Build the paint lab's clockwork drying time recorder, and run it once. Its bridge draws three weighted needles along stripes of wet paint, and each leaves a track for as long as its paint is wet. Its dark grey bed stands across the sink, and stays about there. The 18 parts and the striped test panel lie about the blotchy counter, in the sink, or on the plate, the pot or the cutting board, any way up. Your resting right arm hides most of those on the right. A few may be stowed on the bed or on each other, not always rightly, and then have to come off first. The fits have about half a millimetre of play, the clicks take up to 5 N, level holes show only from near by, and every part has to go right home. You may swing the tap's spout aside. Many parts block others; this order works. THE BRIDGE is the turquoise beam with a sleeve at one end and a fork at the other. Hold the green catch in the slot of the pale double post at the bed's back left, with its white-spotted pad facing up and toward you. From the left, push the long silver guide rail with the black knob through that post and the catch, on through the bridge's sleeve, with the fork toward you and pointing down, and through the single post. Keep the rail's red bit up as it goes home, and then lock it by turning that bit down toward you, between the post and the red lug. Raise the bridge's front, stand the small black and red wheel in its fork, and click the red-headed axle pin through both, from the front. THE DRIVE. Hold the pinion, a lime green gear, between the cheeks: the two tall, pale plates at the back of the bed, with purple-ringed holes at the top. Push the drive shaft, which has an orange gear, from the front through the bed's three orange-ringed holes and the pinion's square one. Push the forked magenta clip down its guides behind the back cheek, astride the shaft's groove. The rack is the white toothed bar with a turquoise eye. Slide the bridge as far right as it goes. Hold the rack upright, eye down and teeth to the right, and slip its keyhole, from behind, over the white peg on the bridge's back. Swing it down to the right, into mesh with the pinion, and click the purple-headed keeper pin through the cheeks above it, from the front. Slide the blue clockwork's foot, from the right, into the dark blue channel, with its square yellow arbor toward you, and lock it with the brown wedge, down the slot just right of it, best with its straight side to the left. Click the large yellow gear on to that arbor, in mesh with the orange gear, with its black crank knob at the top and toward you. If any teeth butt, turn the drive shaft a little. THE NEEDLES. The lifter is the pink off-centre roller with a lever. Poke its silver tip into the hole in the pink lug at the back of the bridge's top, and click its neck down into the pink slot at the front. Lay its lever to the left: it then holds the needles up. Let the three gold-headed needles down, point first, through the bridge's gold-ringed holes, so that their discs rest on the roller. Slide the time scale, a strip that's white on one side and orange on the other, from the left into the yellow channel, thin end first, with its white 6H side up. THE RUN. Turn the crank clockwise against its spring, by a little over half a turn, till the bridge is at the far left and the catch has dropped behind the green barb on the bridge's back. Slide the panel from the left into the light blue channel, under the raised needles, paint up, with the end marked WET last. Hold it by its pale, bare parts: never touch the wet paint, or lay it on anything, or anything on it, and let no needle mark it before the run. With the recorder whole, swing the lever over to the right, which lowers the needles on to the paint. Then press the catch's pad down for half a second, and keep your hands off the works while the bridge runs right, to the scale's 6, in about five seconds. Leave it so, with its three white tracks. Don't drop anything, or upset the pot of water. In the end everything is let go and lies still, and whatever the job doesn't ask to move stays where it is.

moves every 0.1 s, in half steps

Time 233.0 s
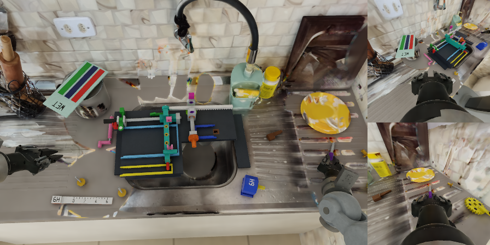C562 R630735349538555575589499455016e627646218 L406699332537579549580500439022e347614214

R498500500500500500481
R500500500500500500488
R500500500500500500488
R500500500500500500488
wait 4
R500482500
R500466500
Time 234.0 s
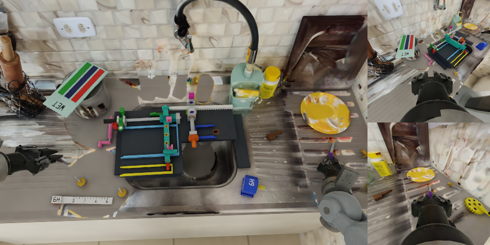C562 R630734348538555574590499456014e627647217 L406699332537579549580500439022e347614214

R481444505504498499490
R461432507504496499490
R413444511504490501490
R379458515504486501490
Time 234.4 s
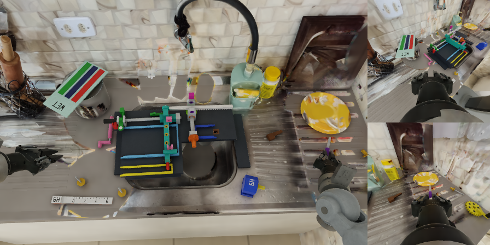C562 R619724349535554576591499459014e626648214 L406699332537579549580500439022e347614214

R354470515502482502490
R354474513502480502490
R356476511502480500490
R357478509502482500490
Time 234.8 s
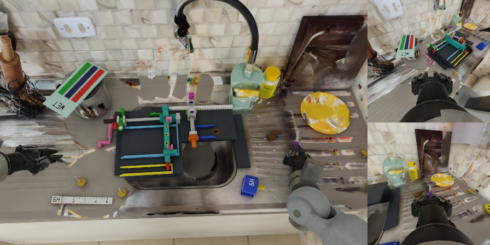C562 R590719352526553581595500470014e626643227 L406699332537579549580500439022e347614214

R353480510502482500490
R355480509502482500490e472442621
R353478510502482500490e461442625
R358474511502482498490
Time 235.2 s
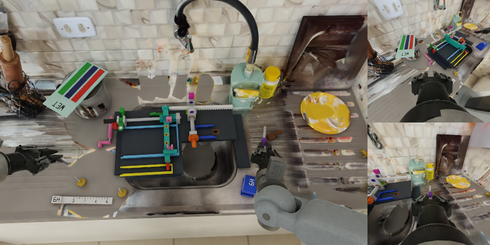C562 R562715354517552584598500480014e620633250 L406699332537579549580500439022e347614214

R354476511502480500490
R354476511502480500490
R355476509502482500490
R356474511502482502490
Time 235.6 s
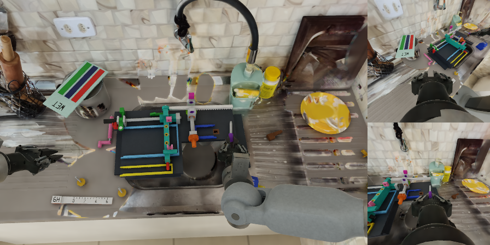C562 R533711356506552585600500493014e607627272 L406699332537579549580500439022e347614214

R356474511502482502490
R360474514504484499490e406476588
R388480512504486499490e420476565
R421482510502490500490
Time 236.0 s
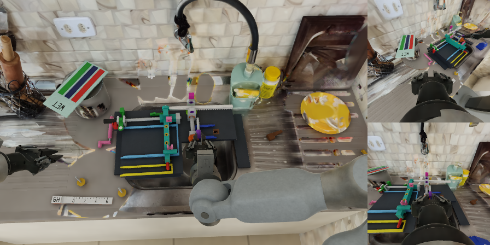C562 R509707357498551586600500503014e591624288 L406699332537579549580500439022e347614214

R463488509
R487490506
R501496504
R500496502
R500496502
R500496502
R500496502
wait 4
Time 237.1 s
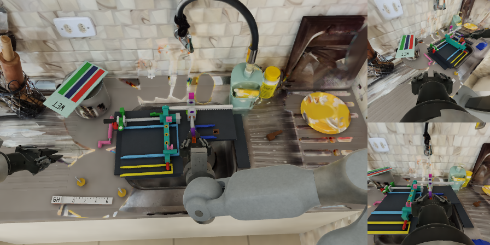C562 R506706358497550586600500504014e589623289 L406699332537579549580500439022e347614214

hold
R499498506
R500496510
R500494512500498502490
R500494512
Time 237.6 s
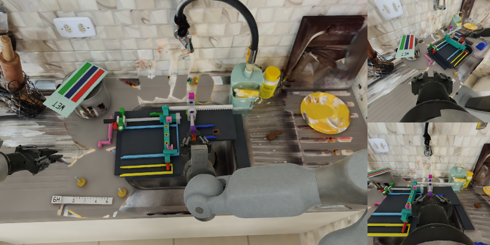C562 R506705359496550586600500505014e589623289 L406699332537579549580500439022e347614214

R501496508
Re496490499
hold
hold
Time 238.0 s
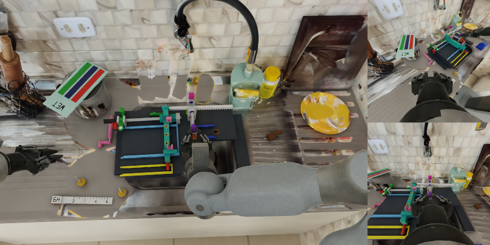C562 R506704360496550586600501504014e589622288 L406699332537579549580500439022e347614214

hold
hold
hold
R500504500
R500504500
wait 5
R498500502
R499500504
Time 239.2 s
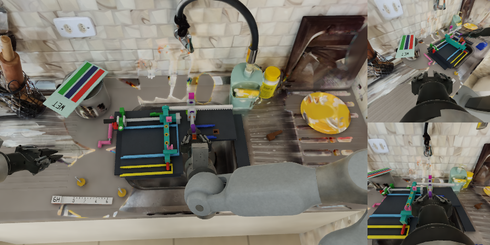C562 R506705361496550586600501505014e589622289 L406699332537579549580500439022e347614214

R499500506
R499500506
R499500508
R498500511
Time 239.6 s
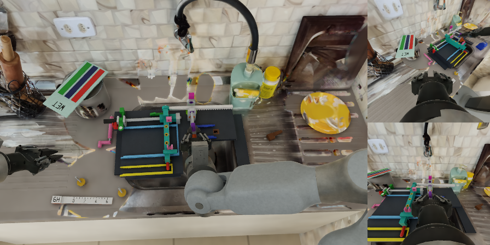C562 R506705362496550586600501505014e589622289 L406699332537579549580500439022e347614214

R498500514
R498502514
R498502511
R498500511
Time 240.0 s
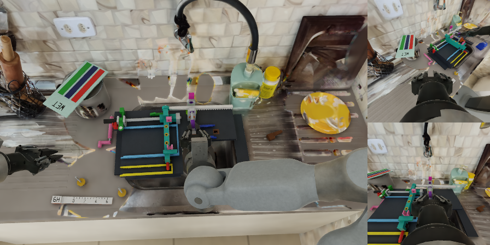C562 R506705365496550587600501505014e588622289 L406699332537579549580500439022e347614214

R498500513
R498500513
R498500513
R498500513
